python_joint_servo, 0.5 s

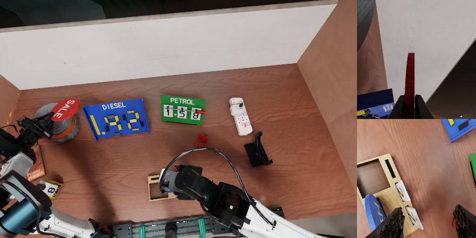R joints 56 52 49 -45 9 -25, 173 -44 211, 50 46 -73, 86 -33 39, 45. L joints 38 112 70 20 65 -85, 464 438 199, 88 -45 -17, 26 15 96, 7. Camera 49 -50 878, 45 -3 -89, -10 -99 -2
right.servo_j([0.981, 0.913, 0.864, -0.779, 0.155, -0.430])
right.gripper.move(0.045)
left.servo_j([0.671, 1.963, 1.226, 0.353, 1.143, -1.481])
left.gripper.move(0.007)

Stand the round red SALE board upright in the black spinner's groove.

right.servo_j([1.023, 0.833, 0.785, -0.627, 0.247, -0.329])
right.gripper.move(0.046)
left.servo_j([0.554, 1.806, 1.214, 0.104, 1.112, -1.403])
left.gripper.move(0.000)
